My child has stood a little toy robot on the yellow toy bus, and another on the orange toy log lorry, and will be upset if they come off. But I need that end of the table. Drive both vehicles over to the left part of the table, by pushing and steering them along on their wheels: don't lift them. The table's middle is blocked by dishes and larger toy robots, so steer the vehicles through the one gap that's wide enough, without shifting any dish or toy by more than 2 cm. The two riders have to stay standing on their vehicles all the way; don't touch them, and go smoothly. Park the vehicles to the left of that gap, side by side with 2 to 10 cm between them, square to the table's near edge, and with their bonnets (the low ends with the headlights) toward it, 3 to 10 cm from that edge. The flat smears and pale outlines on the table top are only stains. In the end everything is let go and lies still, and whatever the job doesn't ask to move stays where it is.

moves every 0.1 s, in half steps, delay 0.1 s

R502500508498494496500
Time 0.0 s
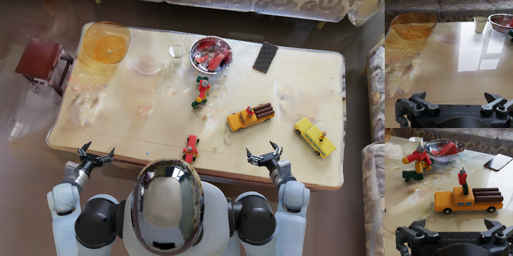C572 R571792330477561576596500529104e567749185 L408791331521558579597500475104e420753184

R507502516496486494500
R516502529495476488500e611486542
R522506537493472484500e633474557
R524506541493468482500
R522506541491468484500
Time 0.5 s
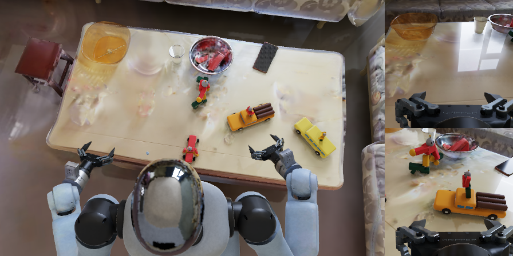C572 R572793336469567568588493547104e588745194 L408791331521558579597500475104e420753184

R526504543491470482500
R524506541493470482500e605444586
R522508539493468484500e597434589
R524512537489468485500
R524510539489468485500
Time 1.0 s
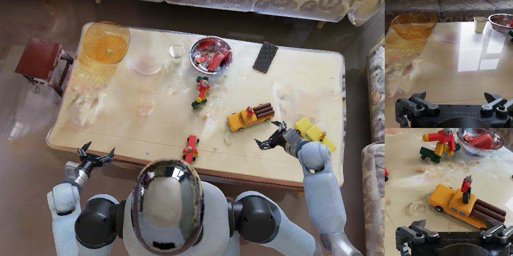C572 R577794346461576552568486572104e614733216 L408791331521558579597500475104e420753184

R524506541493468482500
R524508541493470482500
R524508541491470484500
R526506541491468484500
R528506540491468482500
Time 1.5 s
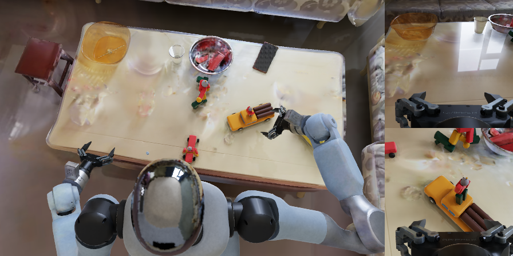C572 R581795357460585534541484590104e628714243 L408791331521558579597500475104e420753184

R530508540491470480500
R532510538491470480500
R532514534489470481500
R532514536489470483500
R526510539493470484500e461466596
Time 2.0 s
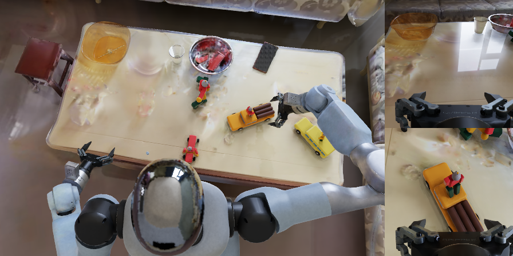C572 R586796366466593516511487599104e625682276 L408791331521558579597500475104e420753184

R524510539493472484500e463480584
R520512533493474484500
R518512535495476486500
R515514525493480488500
R515516521495482490500
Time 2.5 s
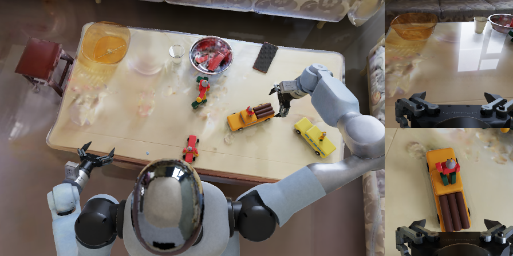C572 R590799375475597503485493599104e616677296 L408791331521558579597500475104e420753184

R509510514498490494500
R506512508498492494500
R502512508498488494500
R500510508498490496500
R502510506498492496500
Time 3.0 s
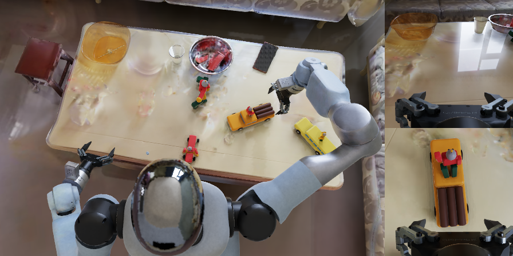C572 R592802378481598498474497597104e611677304 L408791331521558579597500475104e420753184

R502512502498492496500
R498510502498492496500
R500510502498492496500
R498512502498492496500
R500508500498494496500
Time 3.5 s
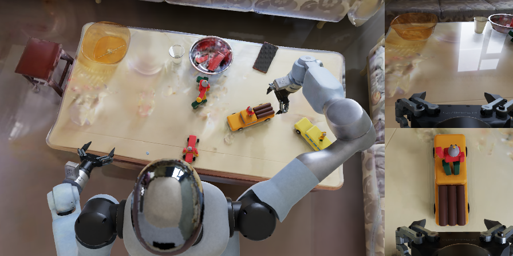C572 R592805378485599495468500595104e608678308 L408791331521558579597500475104e420753184

hold
hold
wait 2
R490506495
R481510491
R473516487500500502494
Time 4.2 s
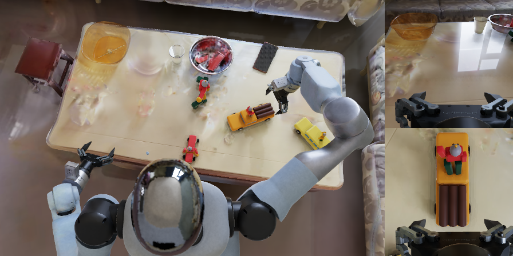C572 R591806378486599494466501594104e607678309 L408791331521558579597500475104e420753184

R475518487500500500494
R481524489500500500488
R488524493500500500488
R496516494500500500488
R496512498500500500488
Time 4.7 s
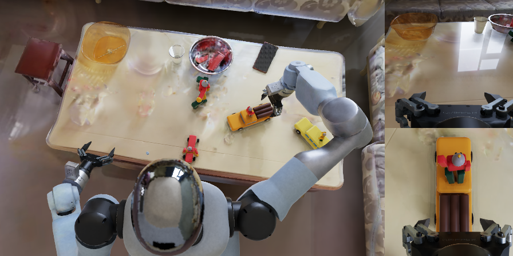C572 R587811375486599494466500594089e607679310 L408791331521558579597500475104e420753184

R496514498500500500488
R496514500500500500490
R498512502500500500488
R498510502502502500492
R498506502502502500495
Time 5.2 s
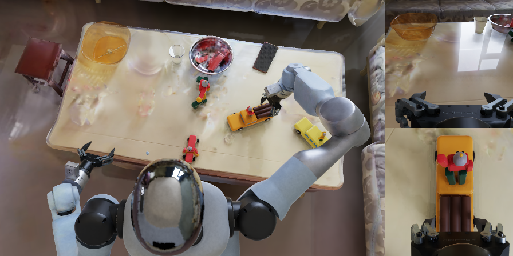C572 R586814375486599494466501594070e606680311 L408791331521558579597500475104e420753184

R500506498500500500494
R500506500500500500494
R500504500500500500491
R498502502500500500494
R498502502500500500488
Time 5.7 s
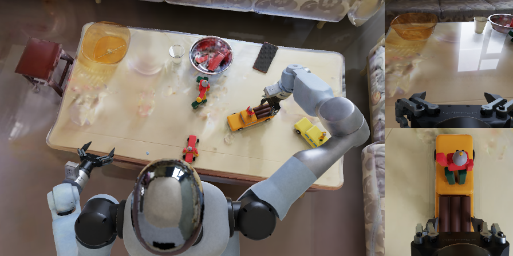C572 R586815375486599494466500594060e606681311 L408791331521558579597500475104e420753184

R498502500500500500489
R500504498500500500491
R500504498500500500493
R500504498500500500494
R500504498500500500494
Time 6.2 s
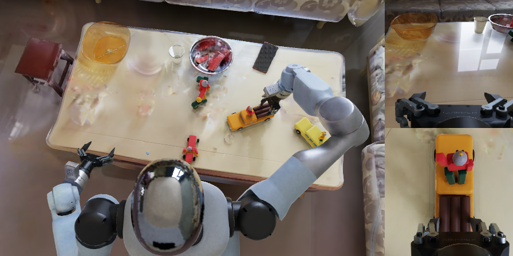C572 R586815376486599495466500594056e606681311 L408791331521558579597500475104e419753184

R500502498500500500504
R500502496
R500504496
R500502498
R502502498
R502502498
R498502496500502500506 L508502504500504502500
R496502494 L517502509498508502500
R485504489 L535506518496518504500e427484514
R479502487498504500500 L550508525496526506500e403482526
R469502480498506500500 L558514527494530506500
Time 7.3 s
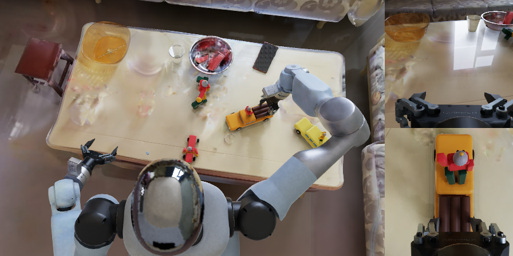C572 R584815375486599496467500594056e606680311 L412792333526560576594502467104e411752187

R461502478498506500500 L560514529494530506500
R450502473498508502500 L560512531496532508500
R448502473498512500500 L560510531496532508500e404492572
R442502471498514500500 L558512531494530506500e400486582
R442502471500514500500 L558514531494530508500
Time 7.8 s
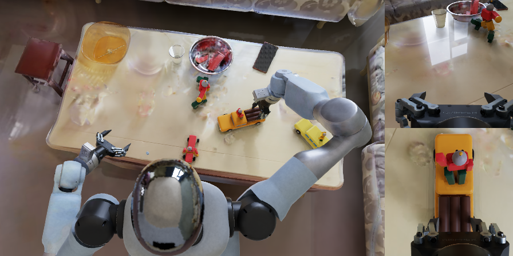C572 R574815371486599496476500597056e606679310 L428795341541565564581506442104e388751202

R440500471500514502500 L558512531494530508500
R440500473498514502500 L560510531494532508500
R443500477498514500500 L558510533496530508500e428476614
R441500479498514500500e500508502 L558512533496530508500e435470620
R439500481498514500500e500512504 L556514531494532508500
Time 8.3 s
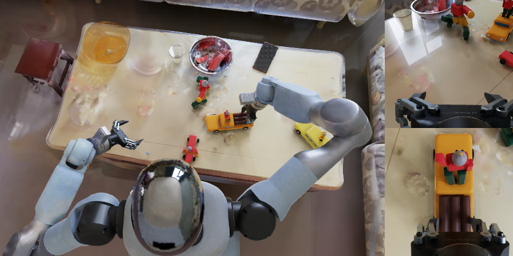C572 R560815365485599499490500600057e606678310 L443798348552571548562508422104e369748228

R439500483500516502500 L556512531494530506500
R439500487500514502500 L554510535496530508500
R439500489500510500500 L556510535496530508500e499504618
R440500493500506500500 L556508537496530508500e509506618
R438500496498504500500 L554510535496530508500
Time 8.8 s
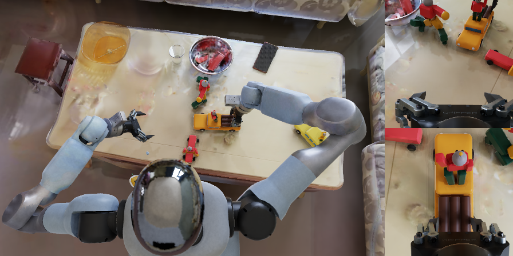C572 R545815363485599501503500600057e604680313 L458801355557576529538507408104e365748256

R442500497e462490532 L556508537496528506500
R444500499e458484532 L554508535496528506500
R456500500 L550510531496526506500
R462500502500502500500 L546510527496522506500
R462500500500504500500 L539512522496520506500
